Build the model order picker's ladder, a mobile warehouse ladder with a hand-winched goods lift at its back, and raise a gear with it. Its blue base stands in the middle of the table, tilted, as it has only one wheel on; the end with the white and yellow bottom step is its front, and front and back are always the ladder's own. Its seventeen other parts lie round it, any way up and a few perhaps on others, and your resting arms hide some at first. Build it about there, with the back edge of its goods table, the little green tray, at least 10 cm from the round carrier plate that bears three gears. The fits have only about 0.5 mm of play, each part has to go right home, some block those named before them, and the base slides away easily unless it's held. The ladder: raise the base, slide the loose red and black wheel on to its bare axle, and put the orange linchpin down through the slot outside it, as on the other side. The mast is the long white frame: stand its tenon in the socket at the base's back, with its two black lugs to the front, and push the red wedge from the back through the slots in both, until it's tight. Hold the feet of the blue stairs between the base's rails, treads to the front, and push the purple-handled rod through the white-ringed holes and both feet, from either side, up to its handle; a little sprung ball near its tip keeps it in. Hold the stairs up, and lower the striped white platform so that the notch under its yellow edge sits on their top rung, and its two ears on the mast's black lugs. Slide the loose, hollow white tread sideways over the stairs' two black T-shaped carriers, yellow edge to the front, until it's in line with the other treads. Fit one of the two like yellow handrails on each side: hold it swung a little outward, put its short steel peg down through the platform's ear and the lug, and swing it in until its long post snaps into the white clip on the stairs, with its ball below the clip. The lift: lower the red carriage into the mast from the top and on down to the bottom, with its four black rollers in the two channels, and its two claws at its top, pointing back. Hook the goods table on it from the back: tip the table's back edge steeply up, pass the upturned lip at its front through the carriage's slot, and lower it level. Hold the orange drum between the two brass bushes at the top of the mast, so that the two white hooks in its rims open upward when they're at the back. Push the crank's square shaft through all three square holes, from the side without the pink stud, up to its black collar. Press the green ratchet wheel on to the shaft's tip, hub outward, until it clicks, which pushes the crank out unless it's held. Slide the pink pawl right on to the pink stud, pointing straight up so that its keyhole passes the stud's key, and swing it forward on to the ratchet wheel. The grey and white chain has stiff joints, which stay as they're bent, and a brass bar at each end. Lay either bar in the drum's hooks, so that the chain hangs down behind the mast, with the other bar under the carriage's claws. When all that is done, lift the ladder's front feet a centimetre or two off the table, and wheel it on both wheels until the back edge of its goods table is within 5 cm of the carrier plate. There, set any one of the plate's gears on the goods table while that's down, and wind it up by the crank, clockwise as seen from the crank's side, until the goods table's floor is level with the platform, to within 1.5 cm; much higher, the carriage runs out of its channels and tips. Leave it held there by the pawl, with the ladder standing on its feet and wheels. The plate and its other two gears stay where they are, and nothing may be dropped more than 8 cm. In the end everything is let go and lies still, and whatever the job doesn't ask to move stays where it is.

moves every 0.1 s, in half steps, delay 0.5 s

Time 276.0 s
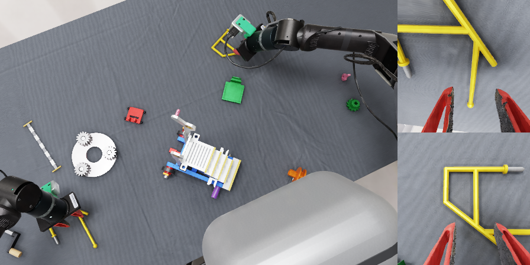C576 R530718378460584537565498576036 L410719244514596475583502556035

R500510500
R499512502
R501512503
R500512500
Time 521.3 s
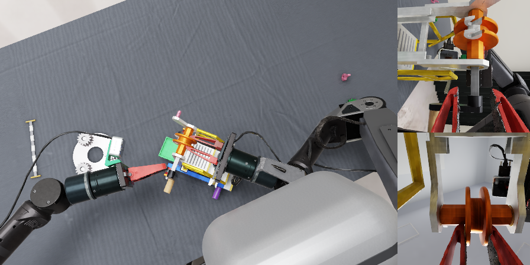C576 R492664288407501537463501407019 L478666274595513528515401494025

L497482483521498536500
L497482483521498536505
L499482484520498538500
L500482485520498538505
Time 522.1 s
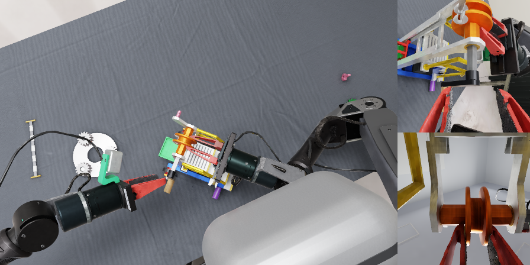C576 R492664288407501537463501407019 L477661267577550540561425475039

L506486487520500538500
L509488489517502534500
L510488493515502529500
L509492495513502524500
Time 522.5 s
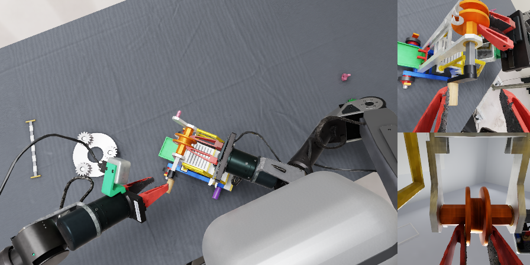C576 R492664288407501537463501407019 L477659265562562548578446469045

L509494495513502526500
L509498495512502527500
L511496496513504526500
L512500499509504515500
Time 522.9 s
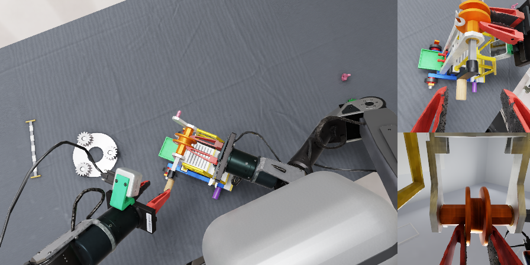C576 R492664288407501537463501407019 L477658263546569556589469466046

L509502500505502509500
L504504502502500505500
L506504501502502505500
L504506502502500505500
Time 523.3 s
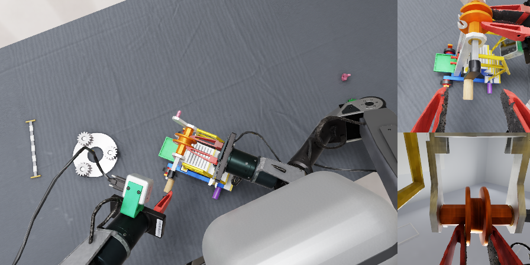C576 R492664288407501537463501407019 L477657262533571562593487465046

L504506500502502505500
L504508500502502505500
L504508502
L506508501500500504500
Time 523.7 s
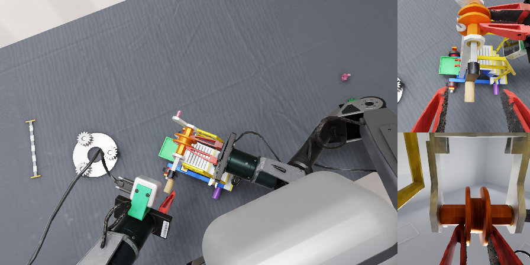C576 R492664288407501537463501407019 L478657263530571564593493464046

L504508500502500505500
L507506499502502505500
L505508498
L503506499
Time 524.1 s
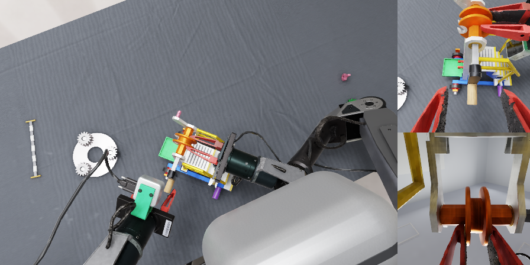C576 R492664288407501537463501407019 L479658263528571565593496464046

L501504498
hold
hold
L502510505499500502483
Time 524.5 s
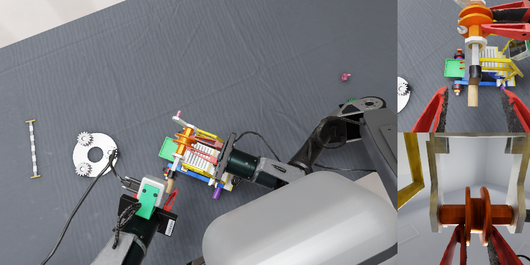C576 R492664288407501537463501407019 L479658264525571566593500464046

L505514509499500502483
L508516510500500500490
L508516512
L506516511
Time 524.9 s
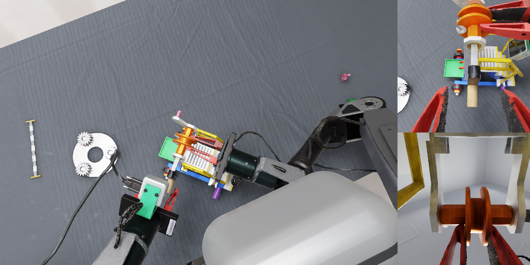C576 R492664288407501537463501407019 L479659264526571566593500464046

L507514510
L504512511
L503508508
L501508507
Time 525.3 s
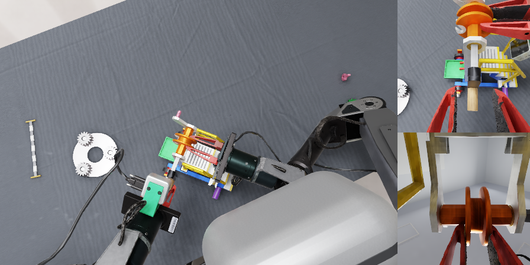C576 R492664288407501537463501407019 L480661265525571566593501464029

L501508507
L501508507
L501506507
L501506507
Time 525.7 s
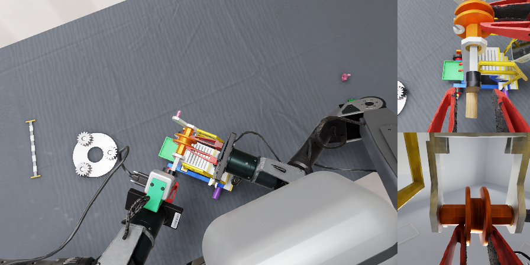C576 R492664288407501537463501407019 L481663267525571566593500464029

L501506507
L501506507
L501506507
L501506507
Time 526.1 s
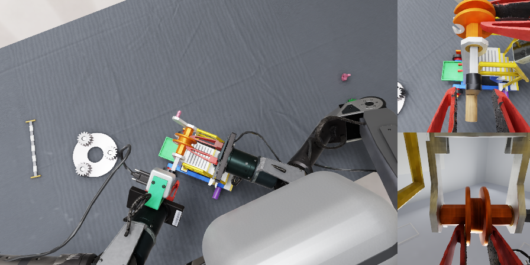C576 R492664288407501537463501407019 L482664268525571566594500465029

L502504505
L500504504
L499504506
L499504506
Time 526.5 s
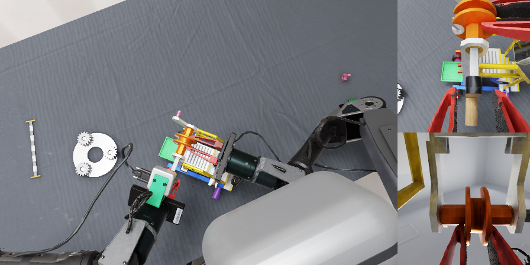C576 R492664288407501537463501407019 L482665269525571566594500465029

L499504506
L501504507
L499506506
L500506504
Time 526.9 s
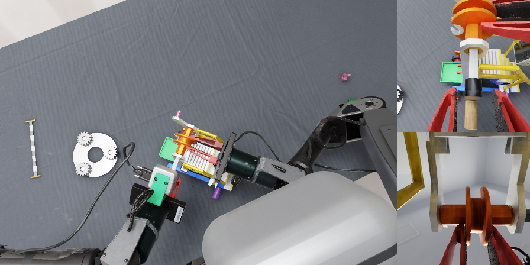C576 R492664288407501537463501407019 L482666269525571566593500464029

L500504504
L500502504500498500472
L498500504500498500472
L499500502500500500485
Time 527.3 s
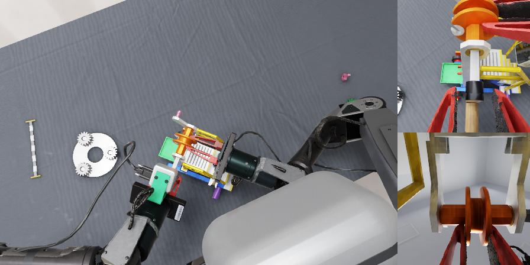C576 R492664288407501537463501407019 L483666270525571566593500464029

L499500502500500500486
L499500502500500500486
hold
hold
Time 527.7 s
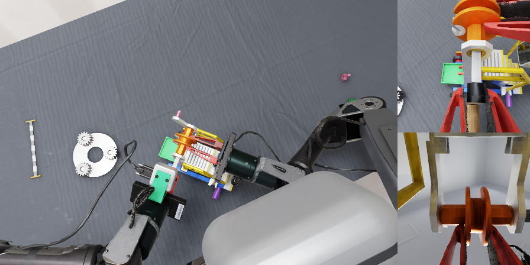C576 R492664288407501537463501407019 L482667270524571566594501465016

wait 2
L501500503
L502500505
L502500505
L502500505
L502500505
L502500505
L502500505
L503498503
L503498503
